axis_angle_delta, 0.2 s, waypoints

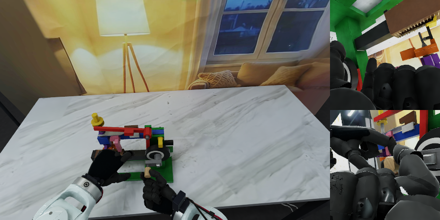R 351 53 159, 86 24 46, 1 -90 44, 15, tips 22 -131 198, 27 -142 195, -1 -111 118, 8 -116 107, 22 -114 97. L 388 128 143, 27 -50 -83, 94 -6 34, 45, tips -23 128 201, -11 173 196, -10 125 107, -2 127 93, 8 125 80. Camera 77 -4 704, 72 -1 -70, -4 -100 -2

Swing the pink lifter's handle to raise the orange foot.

right position: 0.0 0.0 0.0; rotation: 0.72 -0.69 -0.11 0.1; gripper: 0.0; thumb: 0.0 0.0 0.0; index: 0.0 -0.1 0.1
left position: 0.1 0.0 0.2; rotation: -0.36 -0.78 0.51 0.1; gripper: 4.4; thumb: 0.0 0.0 0.0; index: 0.0 0.0 0.0; little: 0.0 0.0 0.0
